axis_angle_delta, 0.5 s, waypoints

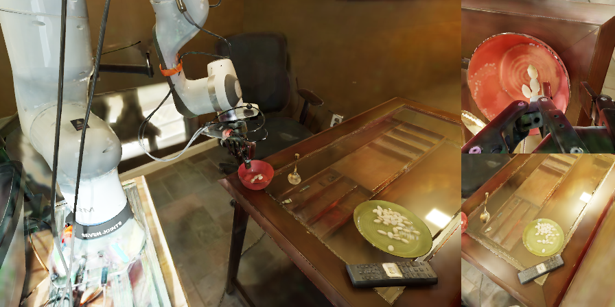R 422 96 41, 8 -30 -95, -23 92 -31, 31. Camera 100 -485 577, 34 73 -59, 89 -45 -3

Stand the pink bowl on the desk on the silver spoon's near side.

position: -0.3 1.0 10.2; rotation: 0.96 0.28 0.08 7.6; gripper: 3.2
